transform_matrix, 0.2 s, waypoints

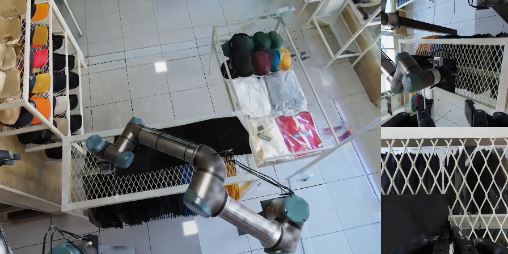R 405 285 633, -1 0 -100, 6 100 0, 9. L 360 550 1045, 13 -64 -76, 1 76 -64, 49. Camera -63 -19 2039, 39 -8 -92, -20 -98 0
right matrix: -0.998 0.057 -0.008 0.405 0.058 0.998 -0.005 0.285 0.007 -0.005 -1.000 0.633; gripper: 0.009
left matrix: -0.991 0.005 0.134 0.360 -0.082 0.765 -0.639 0.550 -0.106 -0.644 -0.758 1.045; gripper: 0.049

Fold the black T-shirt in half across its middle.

right matrix: -0.998 0.057 -0.008 0.405 0.057 0.998 -0.005 0.285 0.007 -0.005 -1.000 0.633; gripper: 0.005
left matrix: -0.991 0.005 0.134 0.360 -0.082 0.765 -0.639 0.551 -0.106 -0.644 -0.758 1.045; gripper: 0.050
